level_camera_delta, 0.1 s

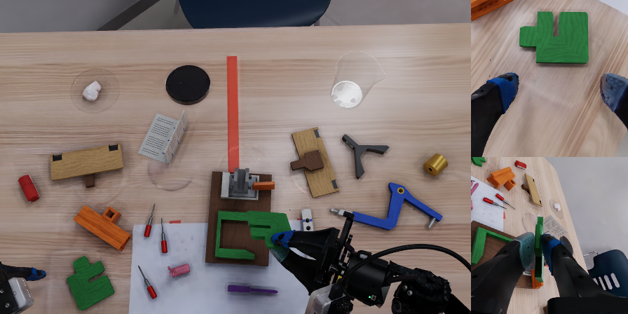R 54 664 111, -90 16 40, 16 -74 65, 6. L -285 780 44, 61 71 35, 49 1 -87, 74. Camera 814, 0 94 33, 100 0 0

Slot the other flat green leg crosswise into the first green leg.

R500500500500500500494 L512508504500500500501
